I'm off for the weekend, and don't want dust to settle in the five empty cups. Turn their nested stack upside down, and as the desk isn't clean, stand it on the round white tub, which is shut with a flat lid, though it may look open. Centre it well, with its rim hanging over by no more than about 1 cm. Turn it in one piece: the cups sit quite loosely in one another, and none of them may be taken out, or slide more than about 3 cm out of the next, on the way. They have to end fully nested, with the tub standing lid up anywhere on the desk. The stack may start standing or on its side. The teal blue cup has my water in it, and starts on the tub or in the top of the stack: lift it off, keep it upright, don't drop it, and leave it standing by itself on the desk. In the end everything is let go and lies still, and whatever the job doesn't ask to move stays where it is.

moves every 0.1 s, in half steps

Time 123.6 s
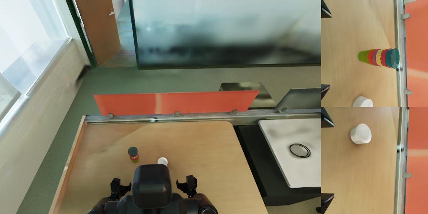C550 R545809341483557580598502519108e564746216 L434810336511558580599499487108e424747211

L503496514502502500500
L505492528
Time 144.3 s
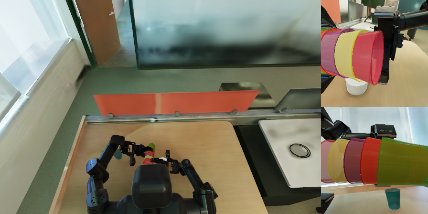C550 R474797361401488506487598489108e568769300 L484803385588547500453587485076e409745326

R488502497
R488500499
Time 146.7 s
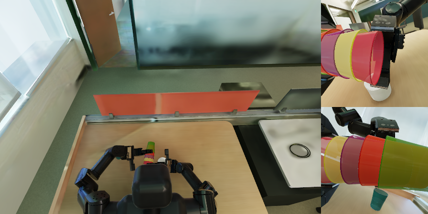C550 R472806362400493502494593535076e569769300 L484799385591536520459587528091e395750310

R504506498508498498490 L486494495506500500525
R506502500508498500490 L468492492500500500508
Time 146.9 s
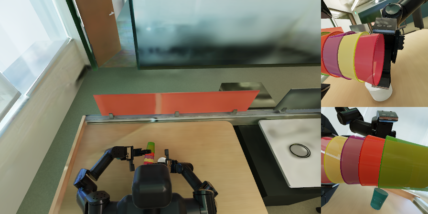C550 R473806361400493501494592538076e569769300 L482798385591535521460587529107e393750309

R510502504510500500490 L447484488
R514506503512502497490 L437482483
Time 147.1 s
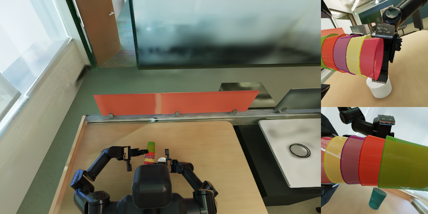C550 R474807362400494501495591541076e570769300 L476796383591535521460587529107e389748307

R514506503514502497490 L435484483
R514506505516504495490 L439498475
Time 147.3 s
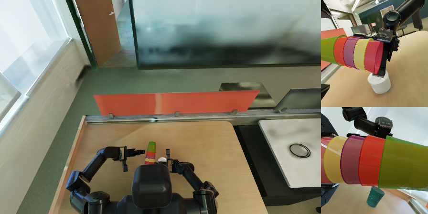C550 R475807363400495502497588546076e571769299 L470794382591535521460587529107e385745305

R516506509518508493490 L436510469
R520508509518510493490 L436518465
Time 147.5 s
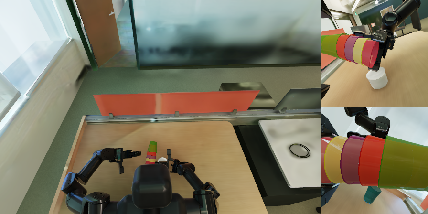C550 R477808364400498505500585552076e572769298 L464795378591535521460587529107e382744301

R522510509518512491490 L436520465
R521510511520514489490 L438522463
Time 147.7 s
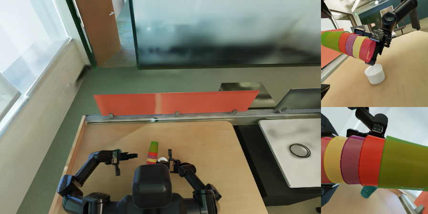C550 R479809365400501510506581558076e574769295 L457796375591535521460587529107e378742298

R521508511520512491490 L442524467
R523508513522514489490 L453520472
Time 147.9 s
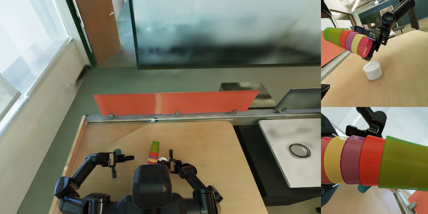C550 R481810367401504515512576564076e575769293 L452798372591535521460587529107e376740295

R529512519525518487490 L461516476
R531512517527518487490 L479512487
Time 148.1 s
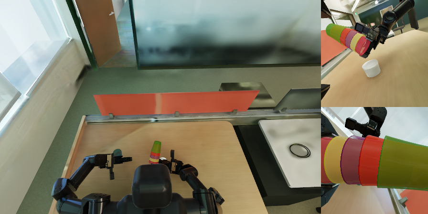C550 R483812369403507522521568570076e577769290 L448799370591535521460587529107e375739293

R529514515527518485490 L494508494
R529514517527518485490 L500504498
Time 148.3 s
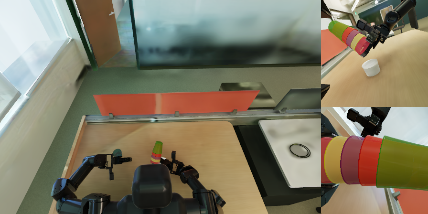C550 R486813371405510529529559575076e578769287 L448799370591535521460587529107e374739293

R529514517527518487490 L500504498
R531514517527520487490 L500504498
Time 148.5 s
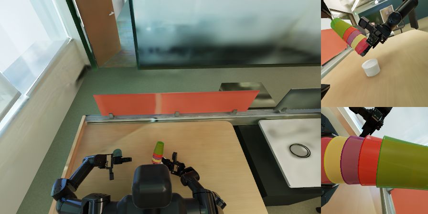C550 R489814373408512537538549579076e578770285 L448799370591535521460587529107e374739293

R529516517527520485490 L500504498
R529514517527518485490
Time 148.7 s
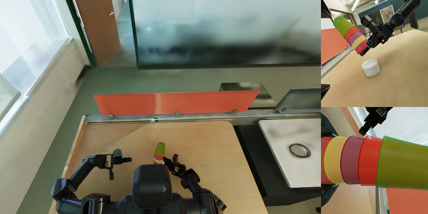C550 R492816375411513543544541580076e578770283 L448799370591535521460587529107e374739293

R529512517527518487490
R529514517527520487490
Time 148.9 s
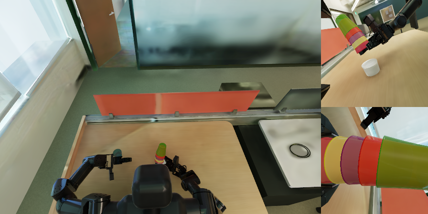C550 R495816377414512550551530581076e577770281 L448800370591535521460587529107e374739293

R529518517525520485490
R529520519525518485490
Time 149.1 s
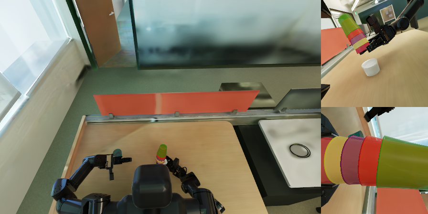C550 R497818379419512558559518579076e575771280 L448800370591535521460587529107e374739293

R527520517525518487490
R517514511516512493490
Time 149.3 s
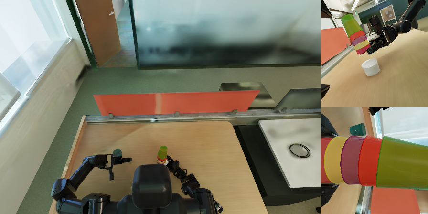C550 R500820380424510564564507576076e573772280 L448800370591535521460587529107e374739293

R508518506506504498490
R506518508504502498490
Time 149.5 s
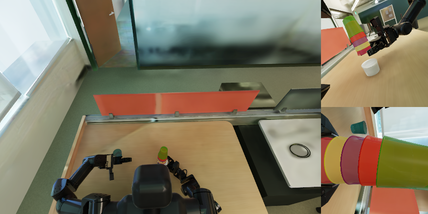C550 R501823381425509565566505575076e570773281 L448800369591536521460587529107e374739293

R504518506504502498490
R502512504
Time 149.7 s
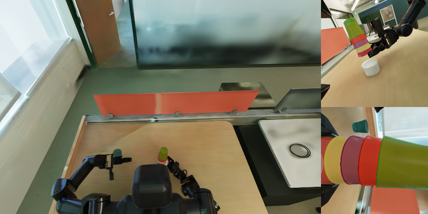C550 R502824381425509566566503575076e569773282 L448800369591536521460587529107e374739293

R502512504502502500490
R502510504
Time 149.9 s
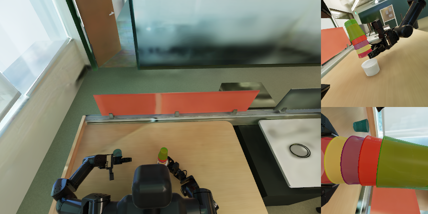C550 R502825381426508566567503574076e568773283 L448800370591536521460587529107e374739293

R502512504502502498490
R504510504
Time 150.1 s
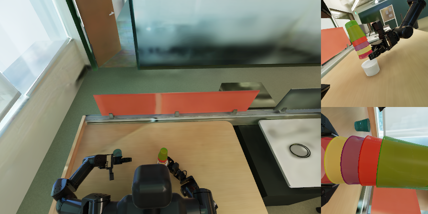C550 R502827381426509567567502574076e566774284 L448800370591536521460587529107e374739293

R504506504502502500490
Re503498514
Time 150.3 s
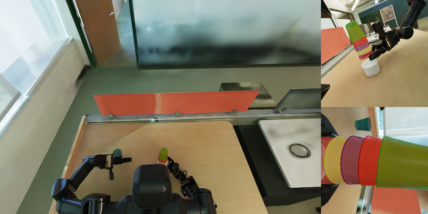C550 R502828382427508568568502573076e566774285 L448800370591536521460587529107e374739293

Re507496512
hold
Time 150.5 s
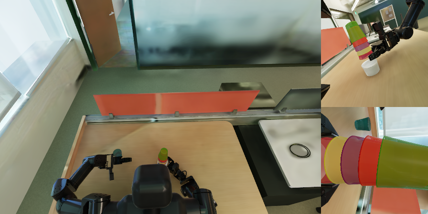C550 R502828382427508567568502574076e566773286 L448800370591536521460587529107e374739293

hold
hold
